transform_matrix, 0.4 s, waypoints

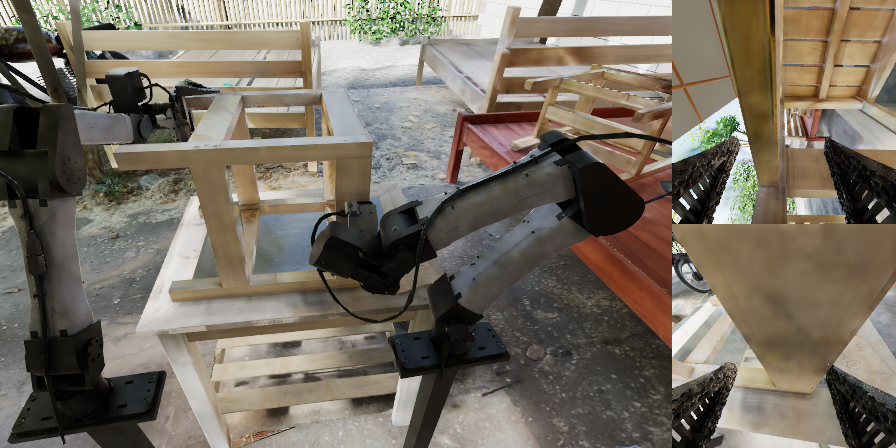R 178 -147 133, 90 8 -43, 3 -99 -11, 94. L 470 93 318, 2 -100 0, -2 0 -100, 93. Camera -345 -37 581, 79 -14 -59, -17 -99 0
right matrix: 0.438 0.031 0.898 0.178 -0.088 -0.993 0.077 -0.147 0.895 -0.113 -0.432 0.133; gripper: 0.094
left matrix: -1.000 -0.020 0.019 0.470 -0.019 0.000 -1.000 0.093 0.020 -1.000 0.000 0.318; gripper: 0.093

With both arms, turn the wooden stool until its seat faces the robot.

right matrix: 0.412 0.311 0.857 0.126 0.161 -0.950 0.267 -0.135 0.897 0.028 -0.441 0.228
left matrix: -0.900 -0.036 0.434 0.399 -0.436 0.071 -0.897 0.147 0.001 -0.997 -0.079 0.389; gripper: 0.094
